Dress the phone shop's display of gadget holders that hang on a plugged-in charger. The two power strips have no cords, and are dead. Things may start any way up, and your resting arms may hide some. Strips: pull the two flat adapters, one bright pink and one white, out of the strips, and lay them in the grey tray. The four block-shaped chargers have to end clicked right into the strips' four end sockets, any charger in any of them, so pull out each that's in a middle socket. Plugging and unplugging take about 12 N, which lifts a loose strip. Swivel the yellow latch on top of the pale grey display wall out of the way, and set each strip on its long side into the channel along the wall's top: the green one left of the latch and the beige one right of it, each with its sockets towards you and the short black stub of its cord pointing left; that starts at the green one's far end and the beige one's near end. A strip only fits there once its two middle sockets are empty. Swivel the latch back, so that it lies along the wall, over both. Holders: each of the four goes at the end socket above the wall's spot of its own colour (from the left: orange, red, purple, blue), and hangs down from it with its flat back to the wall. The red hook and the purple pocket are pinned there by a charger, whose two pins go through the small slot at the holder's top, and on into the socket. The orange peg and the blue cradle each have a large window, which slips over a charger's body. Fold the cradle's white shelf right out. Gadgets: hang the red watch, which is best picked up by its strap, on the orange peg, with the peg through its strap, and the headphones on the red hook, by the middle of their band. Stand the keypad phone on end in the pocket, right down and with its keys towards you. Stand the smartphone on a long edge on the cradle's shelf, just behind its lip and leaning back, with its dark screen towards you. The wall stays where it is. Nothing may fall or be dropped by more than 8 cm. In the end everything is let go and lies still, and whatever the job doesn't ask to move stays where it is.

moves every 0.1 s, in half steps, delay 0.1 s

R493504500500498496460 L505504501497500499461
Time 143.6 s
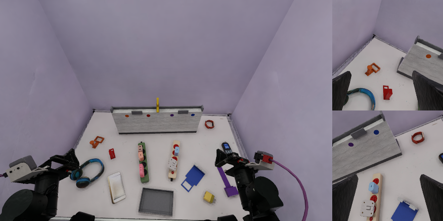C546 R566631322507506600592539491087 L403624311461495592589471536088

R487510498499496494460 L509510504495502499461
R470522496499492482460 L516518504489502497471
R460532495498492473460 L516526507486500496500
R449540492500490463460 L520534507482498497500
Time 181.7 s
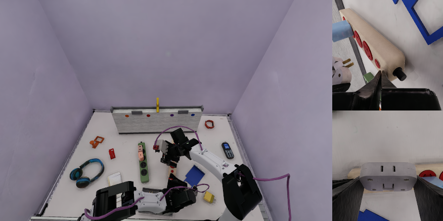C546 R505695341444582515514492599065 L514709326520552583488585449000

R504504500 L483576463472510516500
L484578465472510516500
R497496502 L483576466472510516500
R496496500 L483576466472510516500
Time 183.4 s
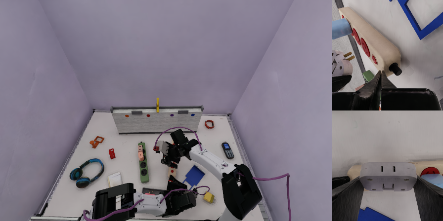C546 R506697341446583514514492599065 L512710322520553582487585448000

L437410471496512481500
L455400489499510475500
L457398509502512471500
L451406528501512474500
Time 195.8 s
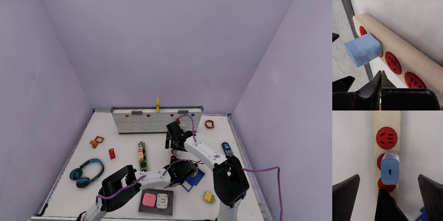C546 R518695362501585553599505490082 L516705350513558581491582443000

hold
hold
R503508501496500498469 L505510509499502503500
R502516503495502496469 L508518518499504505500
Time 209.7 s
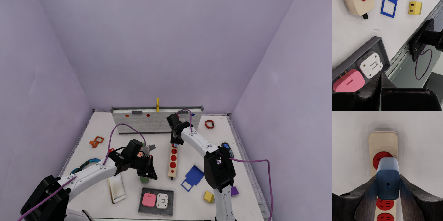C546 R520699372505589545599500489027 L492688314578563503561426470000

L513470506510502490500
L512472505510500490500
L509474504509500492500
L505482501507500496500
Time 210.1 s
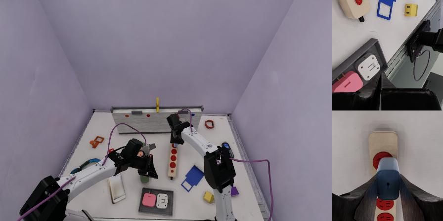C546 R520699372505589545599500489027 L493685315580560504558425468000

L503494501
hold
L500506500
L500506500
L500506500
L500506500
L500504500
L500506500
L500504500
L498504501
L498504501
L499504503
L499504503
L499502503
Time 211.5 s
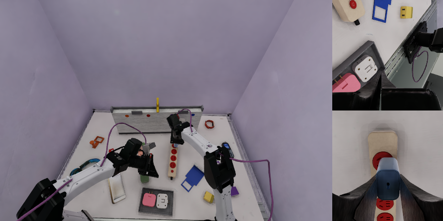C546 R520699372505589545599500489027 L494683315581559505557425467000

hold
hold
L499496503
L501496502
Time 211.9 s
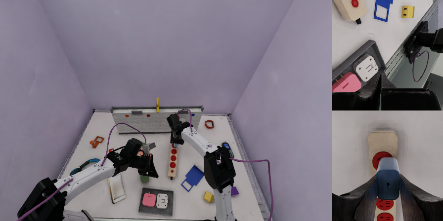C546 R520699372505589545599500489027 L494684315580559505558425467000

R498500504 L501496502
R498500508 L501496502
R498500508 L501496502
R497500506 L501496502
R497500506 L501496502
R497500506 L501496502
R497500506
R497500506
R497500506
R497500506
R497500506
R497500506
R498504504
R500508500
R502508496
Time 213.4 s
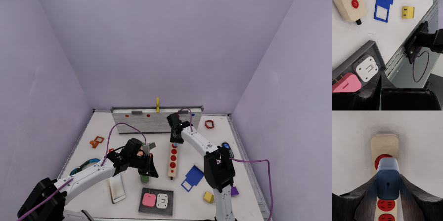C546 R519698374504589546599501489027 L494684315580559505558425467000

R502504496
R501502497
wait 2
R502506496
R501512495
R501518495499498498490
R501524495496498498490
R503524494
R503528494
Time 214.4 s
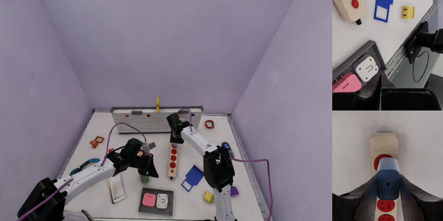C546 R519699373505589545599500489027 L494684315580559505558425467000

R503528494496500498490
R504524495
R502524496
R503522498
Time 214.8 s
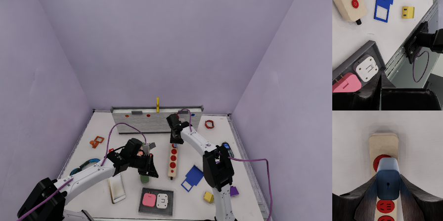C546 R519701373505589545599500489027 L494684315580559505558425467000

R503518501
R503514501
R503514501
R503514501
R503514501
R503514501
R503514501
R502514499
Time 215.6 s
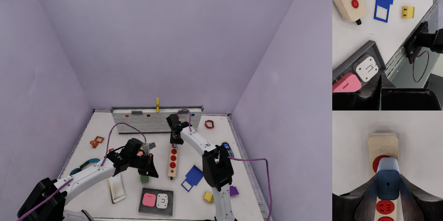C546 R519701373505589544599500489027 L494684315580559505558425467000

R503514498
R501510495
R501504495
R501502495
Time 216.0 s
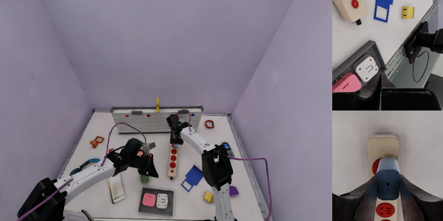C546 R519703374506590544599500488027 L494684315580559506558425467000

R501508497
R502514499
R505530485491498496490
R510548473484498493490
R516564460476498491490
R520580447470498487490
R522588439464498486490
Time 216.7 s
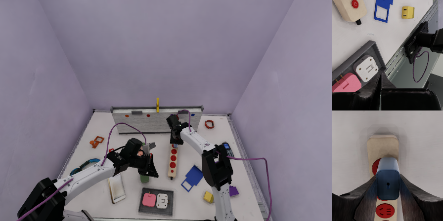C546 R520704374506590544599499489027 L494684315580559506558425467000

R526588432463498484490
R527586434464498486490
R527586434464498486490
R527584434464498486490
R525584435464498486490
R517558458475500489490
R509532479487500494490
R502502499499500498490
R495474519511500503490
R494476517510500501490
R494476517508500502490
R496482514508500502490
R497488511505500501490
R498492508503500501490
R500496504
R499500503500500500490
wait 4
R499496505
R500492507503500501490
R500488507505504501490
R501484506505510501490
R506486499505518501490
R510486494505526501490
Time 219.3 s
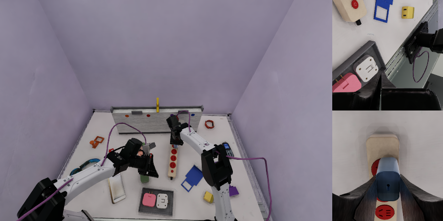C546 R520705373506590543599499489027 L494684315580559506558425467000

R515486487505534501490
R520488479504538500490
R526488473503540498490
R529490467501542497490
